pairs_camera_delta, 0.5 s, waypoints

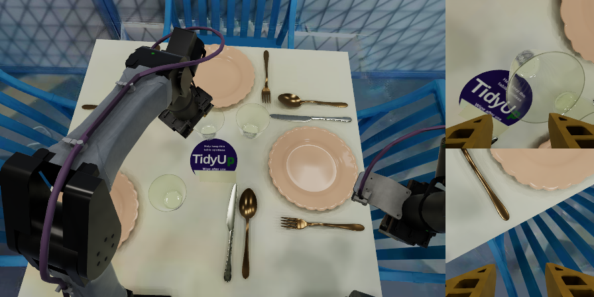R 316 121 531, 6 23 97, 48 -86 17, 34. L -64 -64 656, 14 22 96, 65 -76 8, 38. Camera 698, 0 -38 -92

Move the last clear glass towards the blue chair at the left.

R: rotation rx=+0.0 ry=-0.1 rz=+0.0 grip=-1 | L: position x=-1 y=+10 z=+29 rotation rx=+1.0 ry=+0.4 rz=-0.2 grip=-8
